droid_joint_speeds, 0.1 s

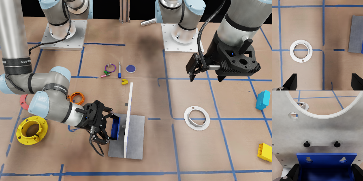R joints 91 -55 101 -144 -40 -80, 635 -21 106, 8 77 -64, 100 -10 0, 84. L joints -88 -94 -86 -85 90 2, 549 264 354, 7 0 -100, 0 -100 0, 88. Camera 850 11 814, -49 6 -87, 2 100 6

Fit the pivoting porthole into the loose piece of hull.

[0.05, 0.00, 0.02, -0.11, 0.01, 0.10, 0.51, 0.00, 0.00, 0.00, 0.00, 0.00, 0.00, 0.00]
